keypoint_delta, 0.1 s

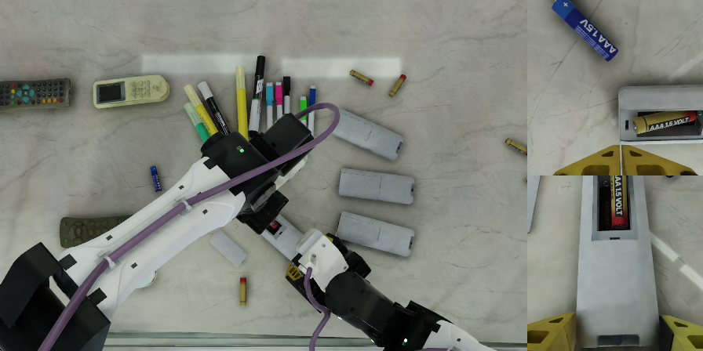R 57 833 35, -53 66 52, 70 -1 72, 44. L -31 793 114, 1 100 0, 75 -1 -66, 0. Camera 847, -1 98 20, 100 1 0

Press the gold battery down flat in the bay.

R500500500507500507494500493 L501506501498499498498499498
